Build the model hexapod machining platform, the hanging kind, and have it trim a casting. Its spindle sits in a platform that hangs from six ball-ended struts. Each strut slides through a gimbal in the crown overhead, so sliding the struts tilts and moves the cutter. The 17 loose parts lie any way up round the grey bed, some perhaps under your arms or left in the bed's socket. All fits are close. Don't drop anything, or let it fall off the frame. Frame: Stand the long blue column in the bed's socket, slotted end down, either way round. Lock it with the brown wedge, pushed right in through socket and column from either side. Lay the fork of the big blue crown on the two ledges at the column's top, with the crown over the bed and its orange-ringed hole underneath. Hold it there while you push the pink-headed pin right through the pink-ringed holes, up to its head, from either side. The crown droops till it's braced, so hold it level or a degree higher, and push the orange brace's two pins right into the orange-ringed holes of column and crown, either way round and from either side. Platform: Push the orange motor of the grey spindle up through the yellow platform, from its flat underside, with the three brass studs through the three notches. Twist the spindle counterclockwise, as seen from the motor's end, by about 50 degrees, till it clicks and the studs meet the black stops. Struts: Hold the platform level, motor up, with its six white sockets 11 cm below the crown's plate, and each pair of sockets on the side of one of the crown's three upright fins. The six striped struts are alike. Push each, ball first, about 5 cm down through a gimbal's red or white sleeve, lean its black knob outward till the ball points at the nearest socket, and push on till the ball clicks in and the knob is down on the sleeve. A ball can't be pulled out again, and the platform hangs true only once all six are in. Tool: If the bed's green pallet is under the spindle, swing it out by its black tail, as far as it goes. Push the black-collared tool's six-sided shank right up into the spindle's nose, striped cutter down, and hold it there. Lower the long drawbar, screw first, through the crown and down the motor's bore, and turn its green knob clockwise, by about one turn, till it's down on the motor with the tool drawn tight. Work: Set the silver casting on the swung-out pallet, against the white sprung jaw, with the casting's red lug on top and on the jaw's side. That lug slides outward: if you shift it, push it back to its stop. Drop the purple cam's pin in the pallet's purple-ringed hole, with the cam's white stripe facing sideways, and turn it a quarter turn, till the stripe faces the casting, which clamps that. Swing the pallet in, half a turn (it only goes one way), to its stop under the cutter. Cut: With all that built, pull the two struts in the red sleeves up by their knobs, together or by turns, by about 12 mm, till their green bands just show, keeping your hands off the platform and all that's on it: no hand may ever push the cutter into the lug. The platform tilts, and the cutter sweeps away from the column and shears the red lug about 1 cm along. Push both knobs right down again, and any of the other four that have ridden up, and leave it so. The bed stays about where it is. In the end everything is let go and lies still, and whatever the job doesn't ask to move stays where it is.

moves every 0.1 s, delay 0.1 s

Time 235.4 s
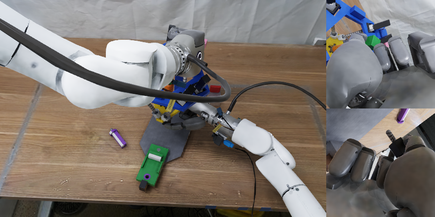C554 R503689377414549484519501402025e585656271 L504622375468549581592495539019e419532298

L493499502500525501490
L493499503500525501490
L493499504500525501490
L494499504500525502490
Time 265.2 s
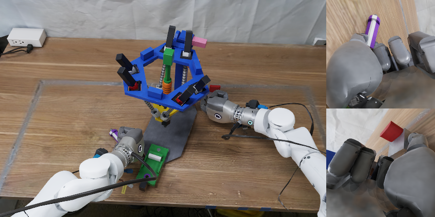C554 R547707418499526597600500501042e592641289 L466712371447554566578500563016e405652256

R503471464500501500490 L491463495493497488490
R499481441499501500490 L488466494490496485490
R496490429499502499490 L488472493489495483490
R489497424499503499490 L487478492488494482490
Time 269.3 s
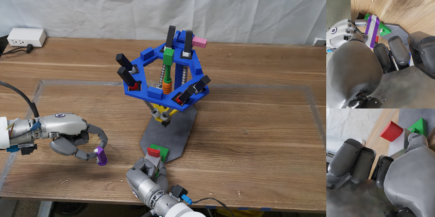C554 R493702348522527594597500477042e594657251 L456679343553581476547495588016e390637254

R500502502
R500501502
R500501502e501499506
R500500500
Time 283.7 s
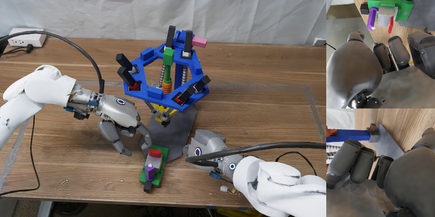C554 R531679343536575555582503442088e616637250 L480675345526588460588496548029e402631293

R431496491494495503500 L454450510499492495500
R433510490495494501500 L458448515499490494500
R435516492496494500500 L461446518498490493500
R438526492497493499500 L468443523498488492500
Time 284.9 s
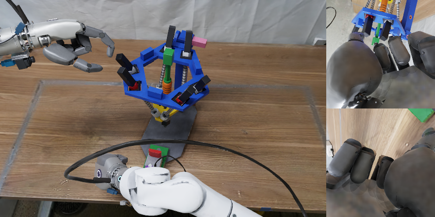C554 R472704338529581551591495458088e572659272 L467619369573565477548475584029e384609282

R502510504 L511505497e501509497
R501505502 L506503499e502509498
R502503502 L504501499
R501501501
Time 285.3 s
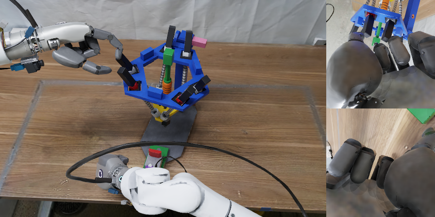C554 R472707339529581551591494458088e572659272 L471620368574564478547475584029e384611281

hold
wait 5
R512502501
R522504501
R531504498
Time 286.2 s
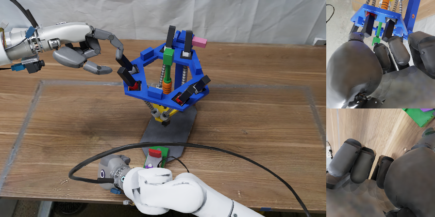C554 R475708340529581552591494458088e575659272 L471620368574564477547475584029e384611281

R533502495
R535501495500498502500
R536499497501496505500
R538497500502492510500
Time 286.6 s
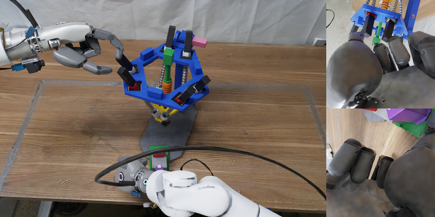C554 R486708338525581553592498461088e588656267 L471620368574564477547475584029e384611281

R539496502503489515500
R542496507506491517500
R543496510508495518500
R539497509509498520500
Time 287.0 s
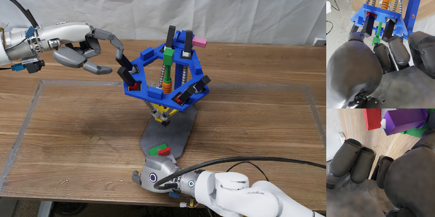C554 R499703340493578562593527477088e609644257 L471620368574564477547475584029e384611281

R537498510510501522500
R535500512510503522500
R534501514509504522500
R531503518503507518500
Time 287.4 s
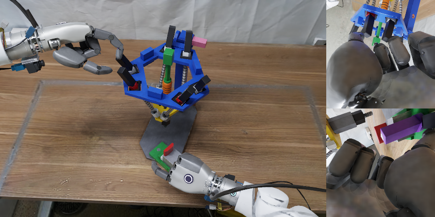C554 R511700344470561573579559483088e614641248 L471620368574564477547475584029e384611281

R528504522497510515500
R523500526494511514500
R521500528494512513500
R517501530491509509500
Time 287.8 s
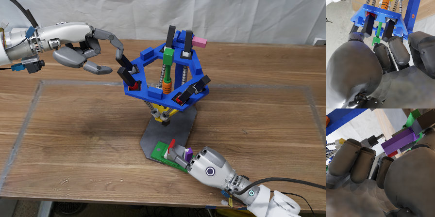C554 R520700352468559574564571471088e612644246 L471620368574564477547475584029e384611281

R513502531487506505500
R510500535484503501500
R507498537483501499500
R505497538485500499500
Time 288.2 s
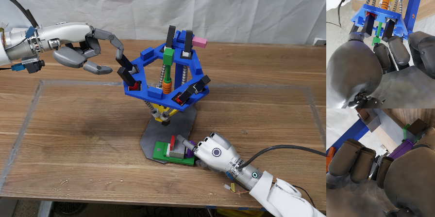C554 R524704362469572562557566452088e610644251 L471620368574564477547475584029e384611281

R503496540488501499500
R499495541494501499500
R494494539e487500533
R491495532
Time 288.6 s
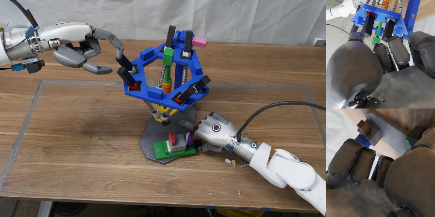C554 R526704378471581551558557442088e608644264 L471620368574564477547475584029e384611281

R490495527
R491496519
R494496513
R496497506
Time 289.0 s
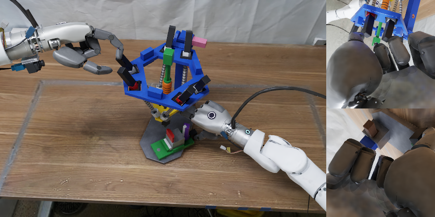C554 R524704385471581551558557442088e604644271 L471620368574564477547475584029e384611281

R497498503
R497499501
R497499500
R498499500
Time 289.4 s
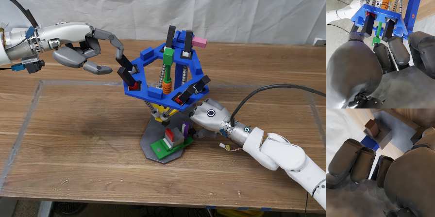C554 R523703387471581551558557442088e604644272 L471620368574564477547475584029e384611281

R498499499
R498499499
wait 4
R499497500
R498495500
R499495500
R500498503
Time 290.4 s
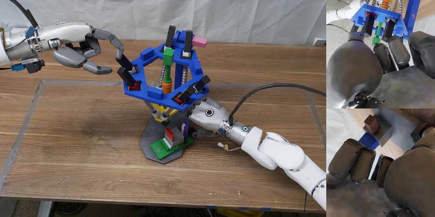C554 R522702386470581551558558443088e603644272 L471620368574564477547475584029e384611281

R500500506
R499500508
R498500508
R497500508
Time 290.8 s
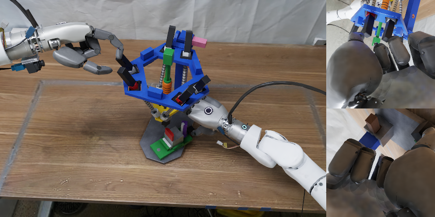C554 R521702388470581551558558442088e602644274 L471620368574564477547475584029e384611281

R497500508
R497500508
R496500507
R496500507
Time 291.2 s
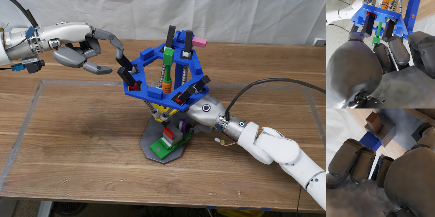C554 R520702390470581551558558442088e601645276 L471620368574564477547475584029e384611281

R496500507
R496500507
R496500507499501499500
R497500507499502500500
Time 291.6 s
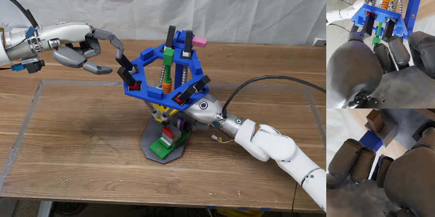C554 R518702393470581551558558442088e599645278 L471620368574564477547475584029e384611281

R496499507499502501500
R496500507499502502500
R496500508499503502500
R497500508499504502500
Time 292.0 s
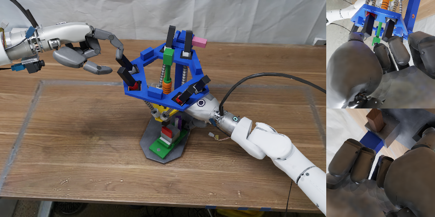C554 R516702395470581550555558440088e597646279 L471620368574564477547475584029e384611281

R497500508498505502500
R497500507498505503500
R497500507498505503500
R497501506498505503500
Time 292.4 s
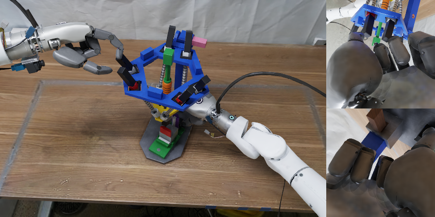C554 R514702398471581550549558435088e594648279 L471620368574564477547475584029e384611281

R497501506498505503500
R497501506498506503500
R497501506498506503500
R496501505498505503500
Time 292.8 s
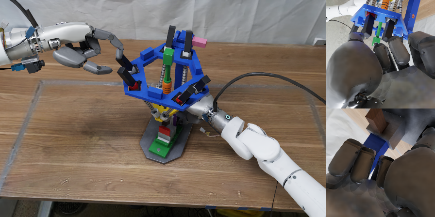C554 R513702400471581551543558431088e591649279 L471620368574564477547475584029e384611281

R495501505498505503500
R495501505498505503500
R495501505498504503500
R495501505498503502500
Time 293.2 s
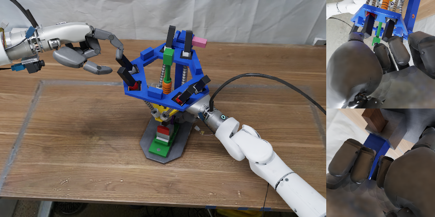C554 R511702402471581551536558427088e588651278 L471620368574564477547475584029e384611281

R496501504499503502500
R500500500500500500500
R500500500500500500500
hold
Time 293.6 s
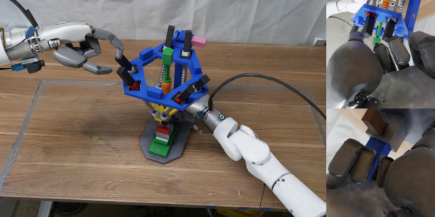C554 R511703403471582550533558425088e587652278 L471620368574564477547475584029e384611281

hold
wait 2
R504500497501496498500
R508499493503492496500
R515499486505487492500
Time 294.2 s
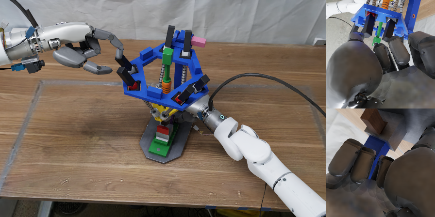C554 R511702402470581550536558427088e589651278 L471620368574564477547475584029e384611281

R521500482506484489500
R533492471505487491500
R542485462503492494500
R546469464500498499500
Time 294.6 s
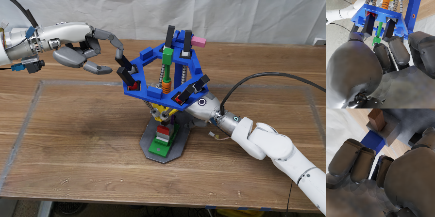C554 R521698391470581551556558441088e602643275 L471620368574564477547475584029e384611281

R544458470497501501500
R543449477497503502460
R543447478497503502460
R538447477496502502470
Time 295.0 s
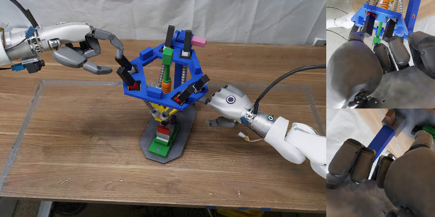C554 R536678381467581548551558436046e618631263 L471620368574564477547475584029e384611281

R533445477496501501489
R521442476496499500495
R513440476497498499500
R507438475497497499500e512454482
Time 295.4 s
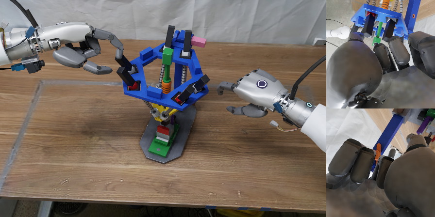C554 R544657373464582544548557433034e627615255 L471620368574564477547475584029e384611281

R504439475497496499500e505477479
R493440473496494499500
R483439474497493498500
R471443475499490496500e501489507
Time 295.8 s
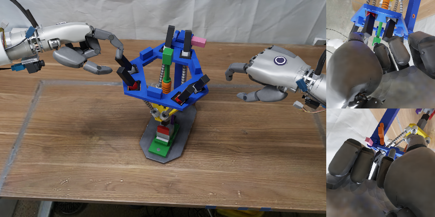C554 R542630362461585536553552433034e630602251 L471620368574564477547475584029e384611281

R464447475500489494500e500478516
R461462479502488493500
R462478482503488491500
R467493486502490490500e496511533
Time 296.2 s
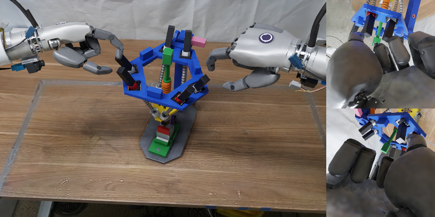C554 R530617354463588530565548441034e630598256 L471620368574564477547475584029e384611281

R467492488503490491500
R469493492504492495500
R478497496504495498500e488530525
R489503500502498499500e490528515
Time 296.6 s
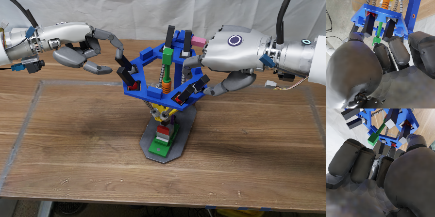C554 R519617351470591529576541449034e627604268 L471620368574564477547475584029e384611281

R493503500
R498502501
R500503501
R501502500e496510504
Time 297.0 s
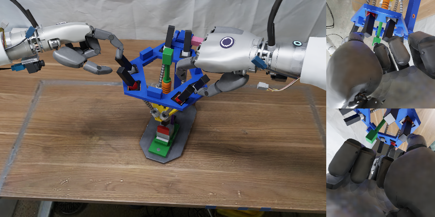C554 R517618351469591529576542450034e625610270 L471620368574564477547475584029e384611281

R501502500e496509503
hold
hold
hold
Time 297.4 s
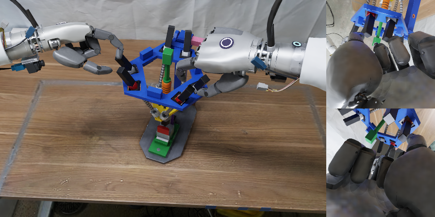C554 R516618351469591529576542450034e625612271 L471620368574564477547475584029e384611281

hold
hold
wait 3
R504497495499500500500
R508494489497501500500
